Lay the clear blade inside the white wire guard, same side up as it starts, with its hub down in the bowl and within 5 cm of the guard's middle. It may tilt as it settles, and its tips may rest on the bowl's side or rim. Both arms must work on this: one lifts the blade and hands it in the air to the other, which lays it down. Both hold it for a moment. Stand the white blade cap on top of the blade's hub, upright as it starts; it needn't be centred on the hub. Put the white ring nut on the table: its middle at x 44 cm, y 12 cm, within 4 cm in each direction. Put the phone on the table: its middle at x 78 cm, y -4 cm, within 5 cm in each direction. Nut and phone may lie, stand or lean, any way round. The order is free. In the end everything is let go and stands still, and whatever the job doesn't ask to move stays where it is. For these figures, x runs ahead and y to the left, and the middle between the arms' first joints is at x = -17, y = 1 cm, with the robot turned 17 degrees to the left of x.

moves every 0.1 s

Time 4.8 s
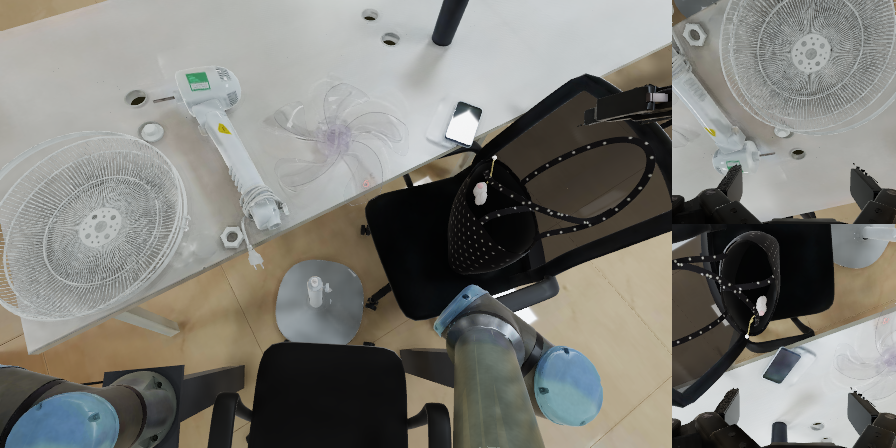C569 R607596331495589545400499491087 L385590314495586550401500490088

R494507503498498503460
R488515506496497506460
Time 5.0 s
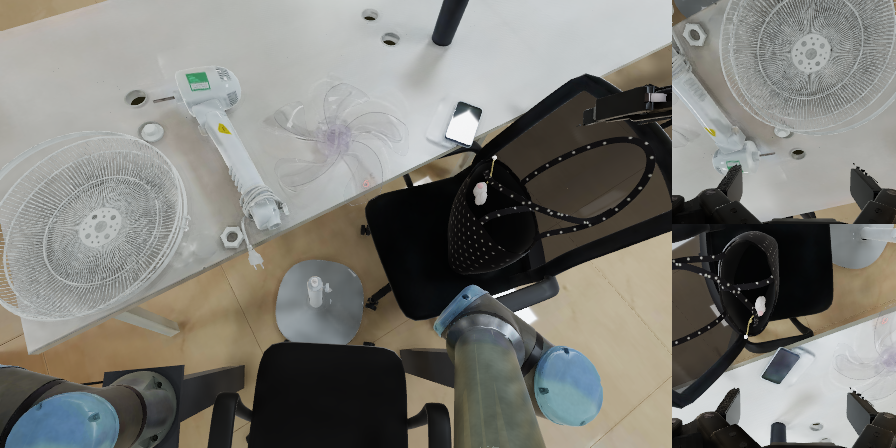C569 R606597331493590544401497490078 L385590314495586550401500490088

R476529513492493511460
R469538517489492514460
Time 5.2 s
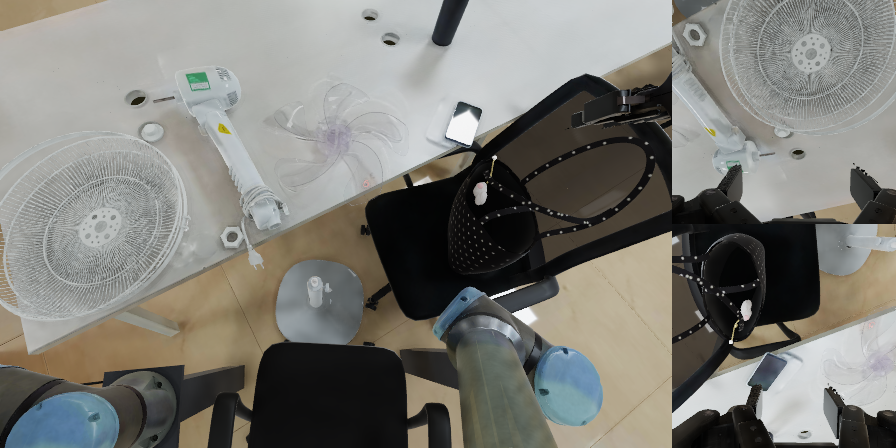C569 R602602334485591539401490486050 L385590314495586550401500490088

R461548521487489518475
R459551521486489519482
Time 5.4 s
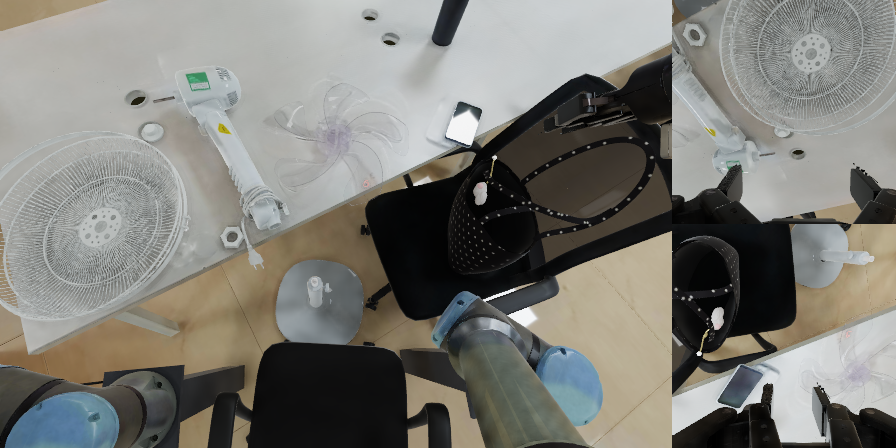C569 R595611338473592529404478481032 L385590314495586550401500490088

R457552522485488520493
R457552523485488520500
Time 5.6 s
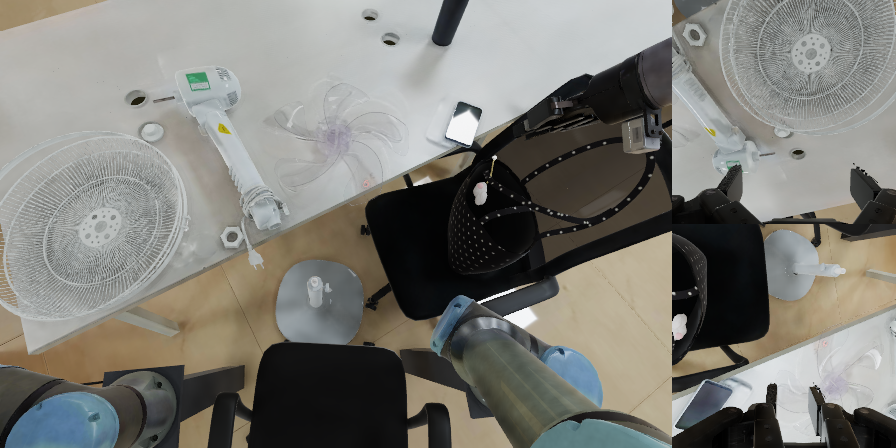C569 R587620341460590518410464477028 L385590314495586550401500490088

R457551523485488521500
R457551523485488521500
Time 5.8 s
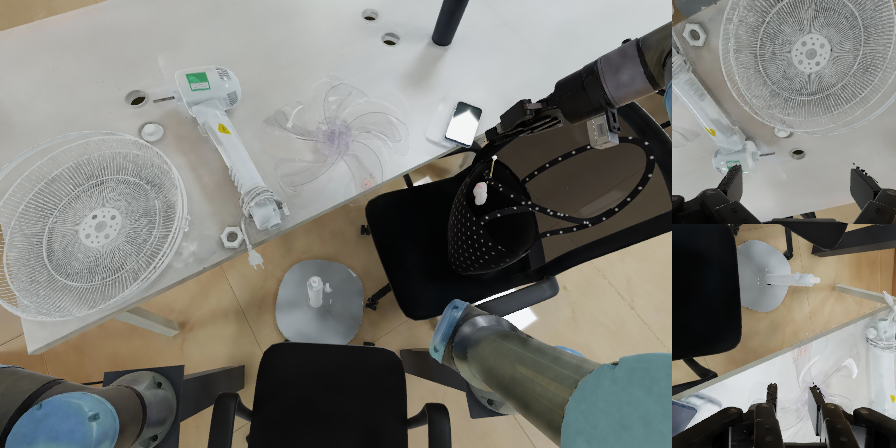C569 R579630346447585506417450475028 L385590314495586550401500490088

R457551523485488520500
R458551524486488520500
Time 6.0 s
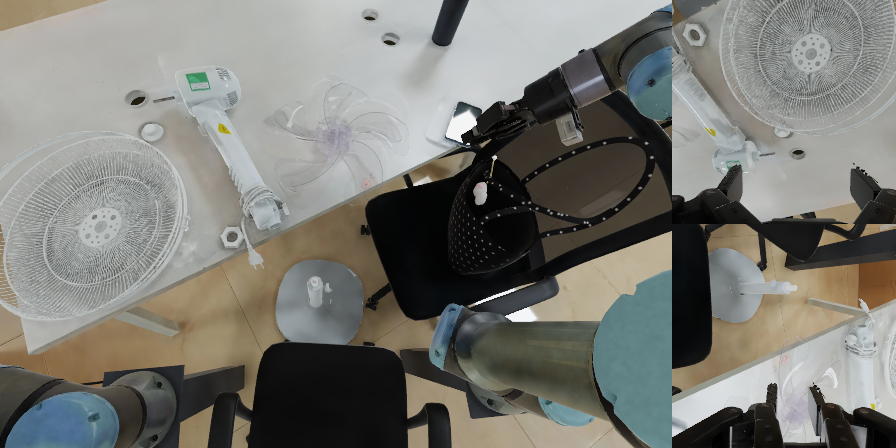C569 R572639350437577494426438474028 L385590314495586550401500490088

R458551523486488520500
R458551523485488520500
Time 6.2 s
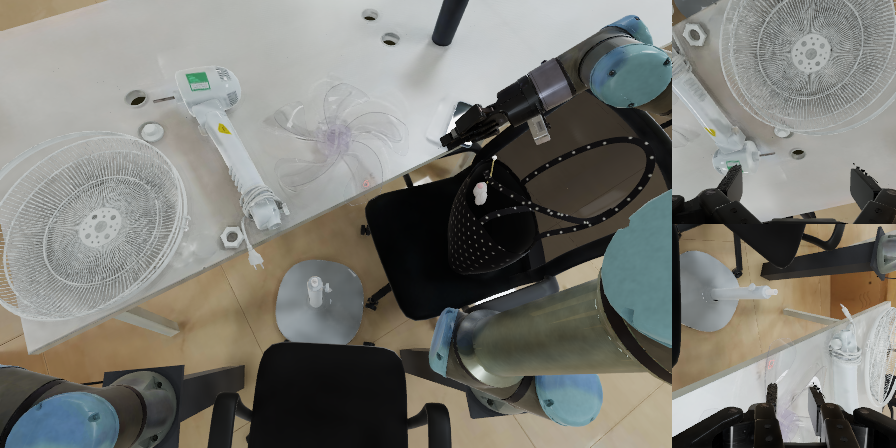C569 R564648354428568482437427475028 L385590314495586550401500490088

R458553519487489518500
R459554515489491516500
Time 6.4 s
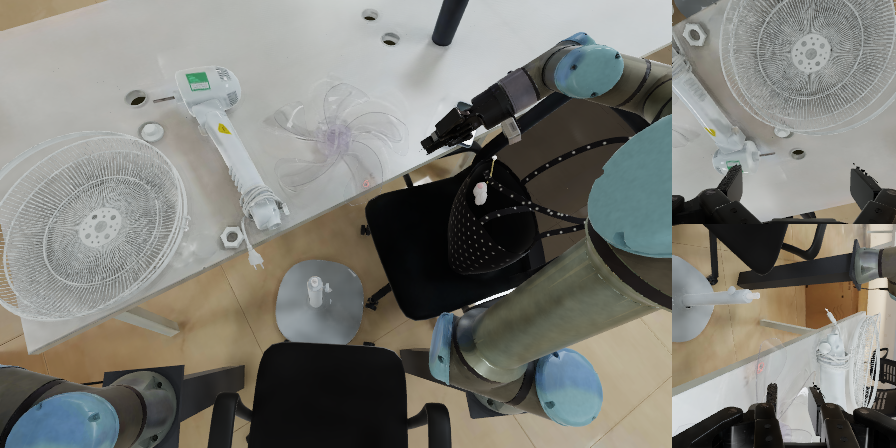C569 R556658357423557472447418478028 L385590314495586550401500490088

R463553504493494510500
R467551497495496505500
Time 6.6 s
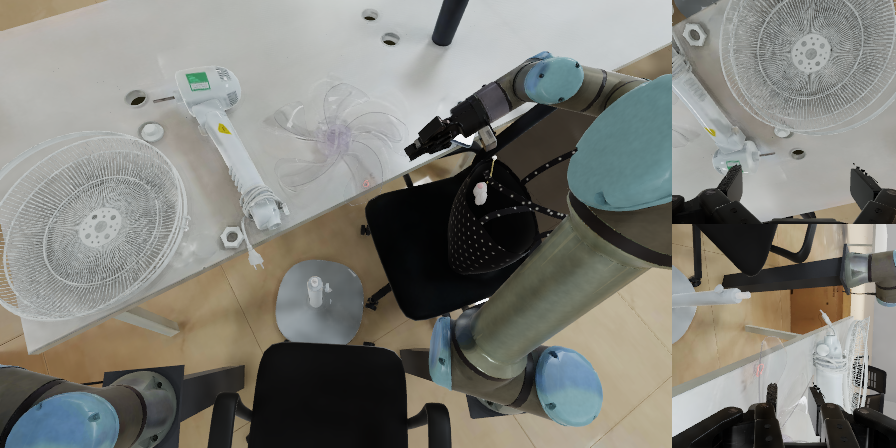C569 R551665358421551467453414480028 L385590314495586550401500490088

R476540493
R482531494
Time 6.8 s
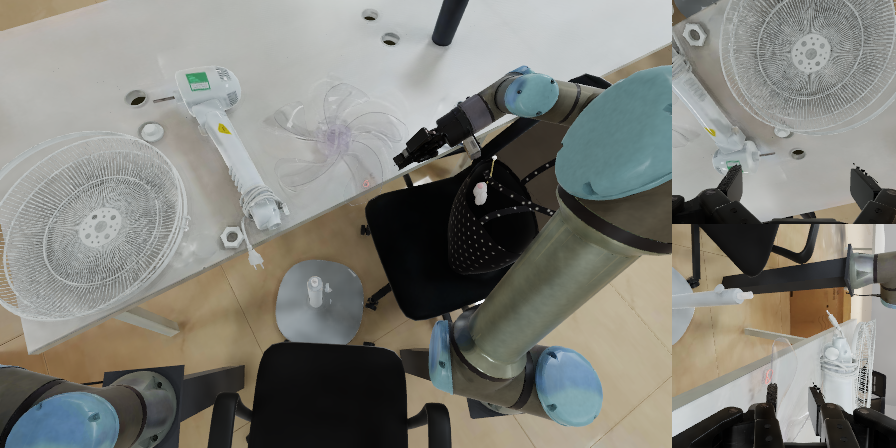C569 R546675357421550465454414480028 L385590314495586550401500490088

R491515496
R496507498
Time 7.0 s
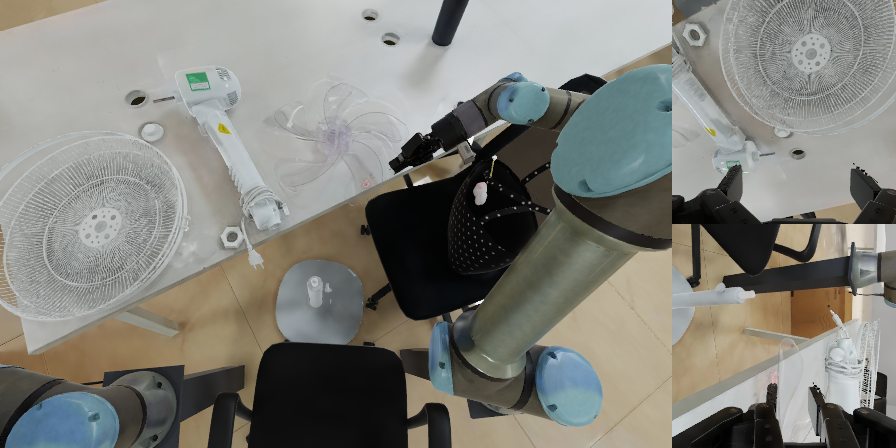C569 R544677356421550465454414480028 L385590314495586550401500490088

hold
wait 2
R494506498
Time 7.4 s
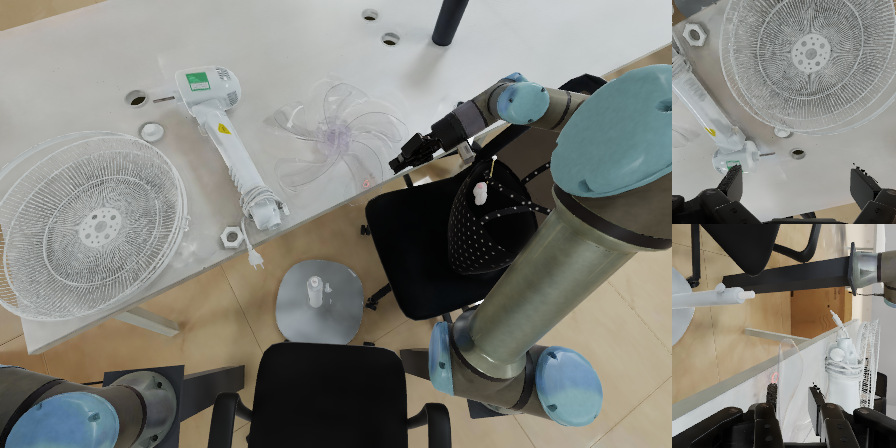C569 R544677356421550465454414480028 L385590314495586550401500490088

R488511495
R481519492
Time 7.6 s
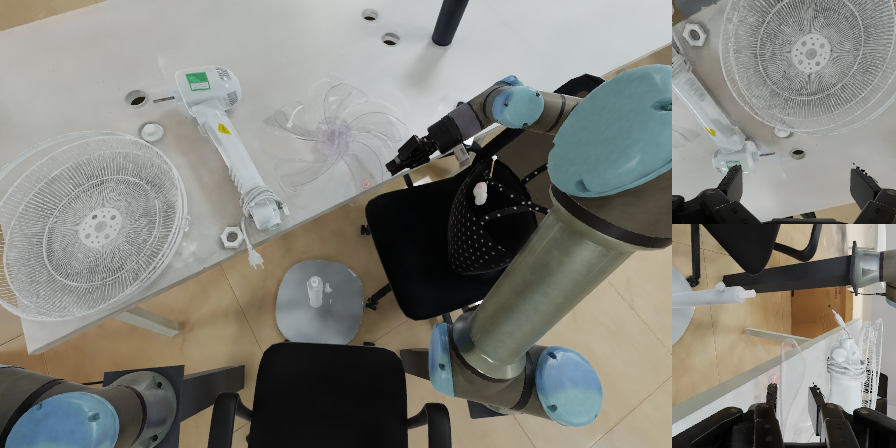C569 R542680355421550465454414480028 L385590314495586550401500490088

R478522490
R477521490
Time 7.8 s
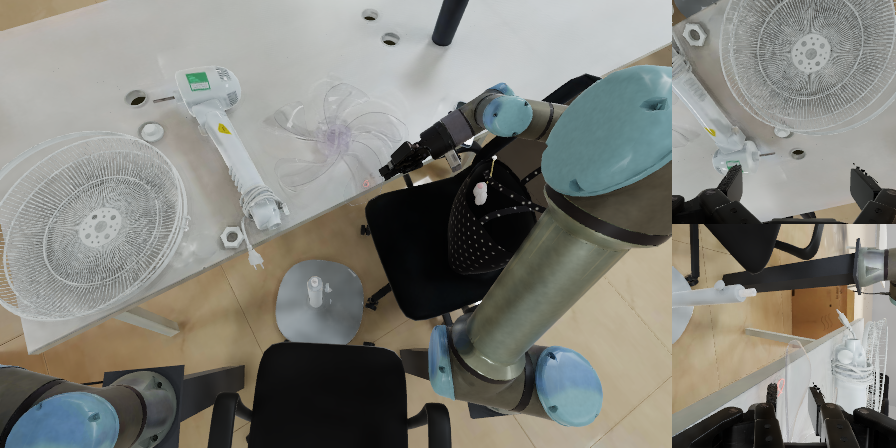C569 R538684354421550465454414480028 L385590314495586550401500490088

R477517490
R480510491
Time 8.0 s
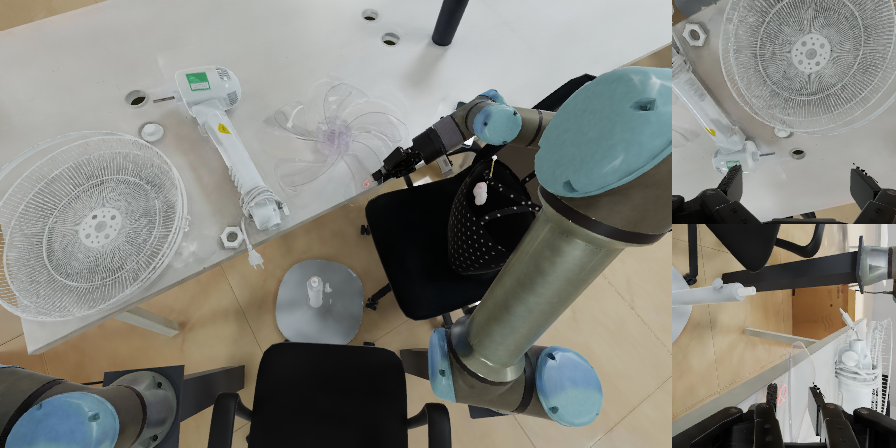C569 R534686352421550465454414480028 L385590314495586550401500490088

R481506492
R483502492
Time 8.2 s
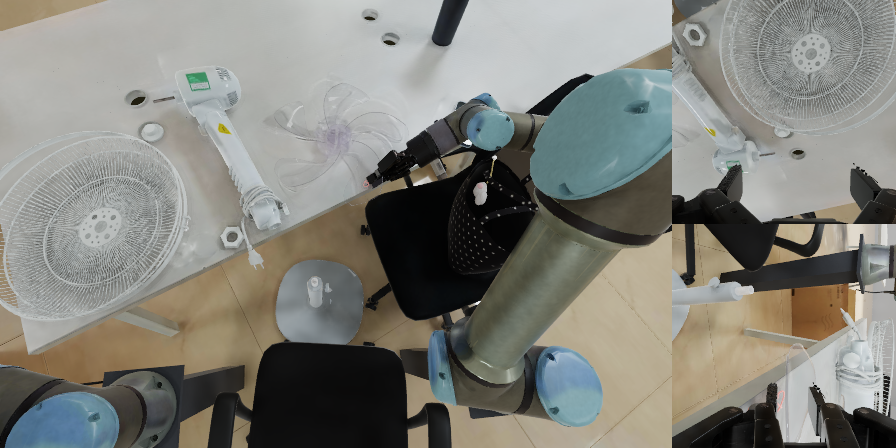C569 R531687350421550465454413480028 L385590314495586550401500490088

R483500493
R490500495500500500472
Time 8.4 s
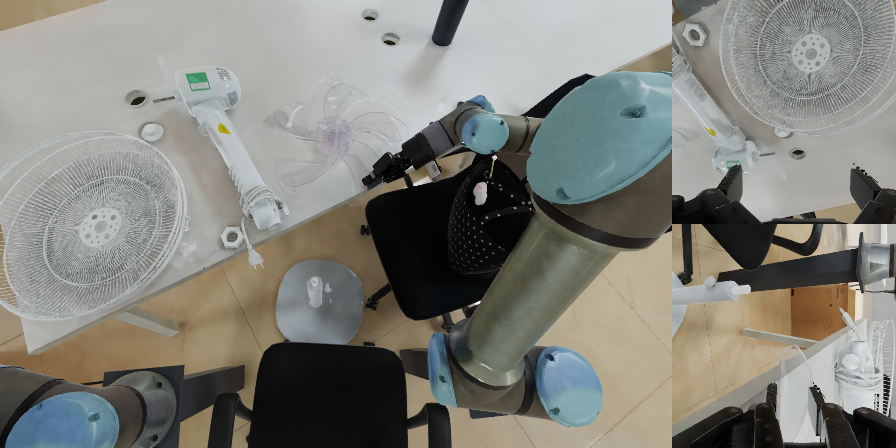C569 R528688349421550465454413481028 L385590314495586550401500490088

R495499498501500500472
R500500499501500500473
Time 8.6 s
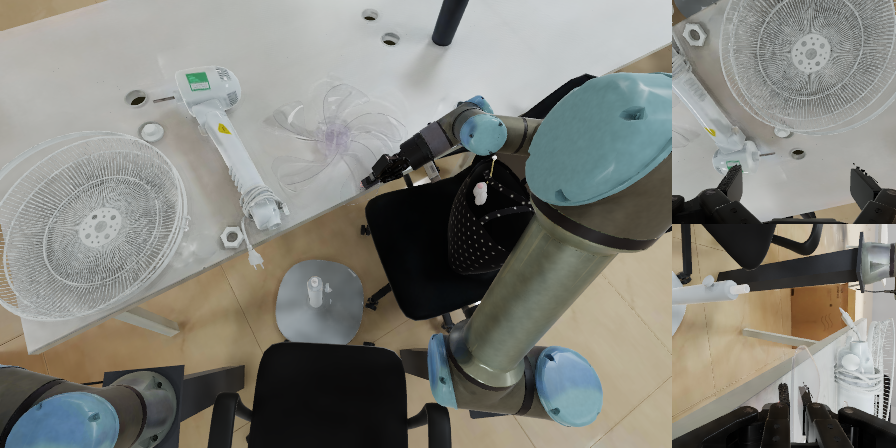C569 R527688349421550465454414480008 L385590314495586550401500490088

R500499500500500501490
R500499500500500501494
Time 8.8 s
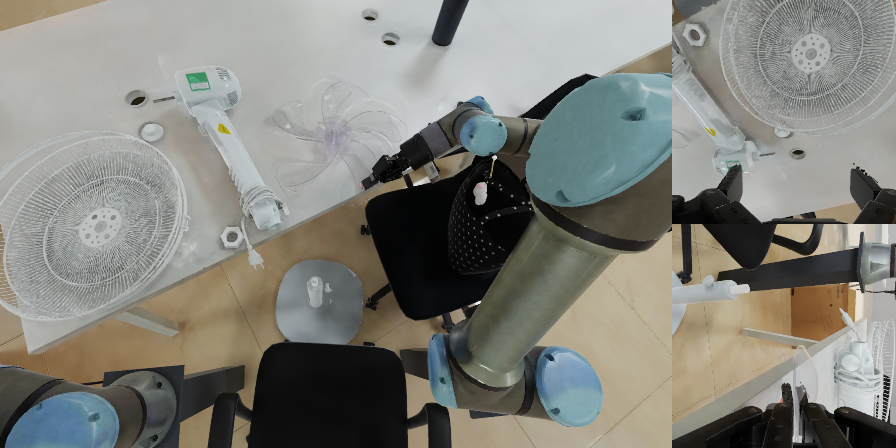C569 R527687349421550465454413480005 L385590314495586550401500490088

R500499501500500500495
R500500500500500500495
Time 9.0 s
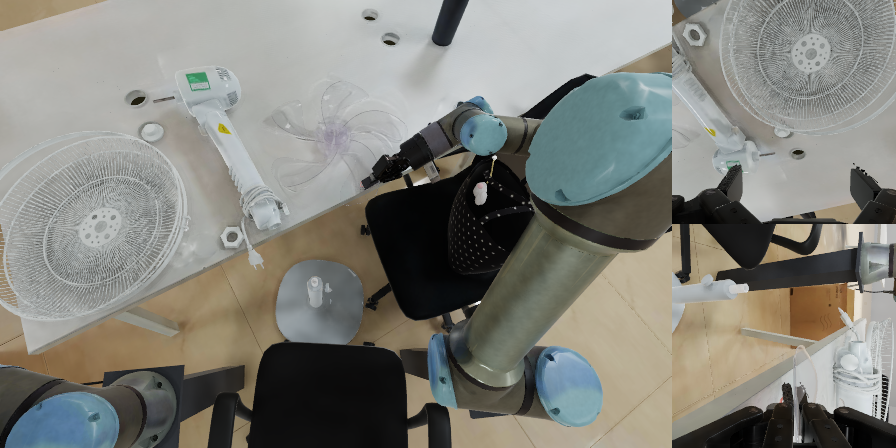C569 R527687349421550465454413480005 L385590314495586550401500490088

hold
R501488500499500503495
